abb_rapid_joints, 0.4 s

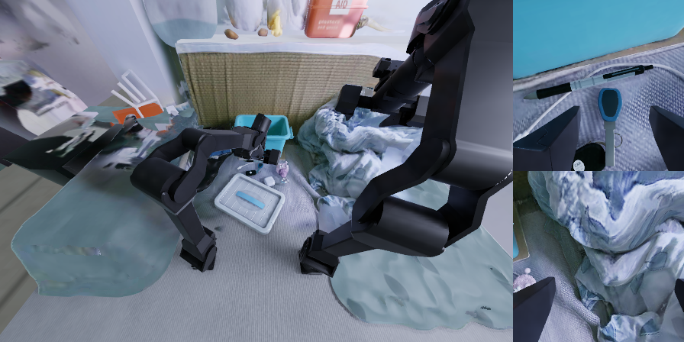R joints -22 87 113 -85 -2 -1, 300 -286 333, 50 -17 -85, -34 -94 -1, 80. L joints -26 99 65 -25 -6 -8, 389 3 83, 52 -14 -84, -27 -96 0, 45. Camera -67 0 554, 63 2 -78, 4 -100 0
T_ROB_R: MoveAbsJ [-22.1,86.6,113.1,-84.8,-1.7,-1.3], vmax, fine, tool0;
T_ROB_R: g_MoveTo 80.4;
T_ROB_L: MoveAbsJ [-25.5,98.5,65.3,-24.7,-5.6,-8.3], vmax, fine, tool0;
T_ROB_L: g_MoveTo 45.2;

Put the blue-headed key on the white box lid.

T_ROB_R: MoveAbsJ [-22.1,86.6,113.0,-84.8,-1.7,-1.3], vmax, fine, tool0;
T_ROB_R: g_MoveTo 79.9;
T_ROB_L: MoveAbsJ [-25.6,99.4,63.7,-22.3,-5.7,-7.5], vmax, fine, tool0;
T_ROB_L: g_MoveTo 46.0;
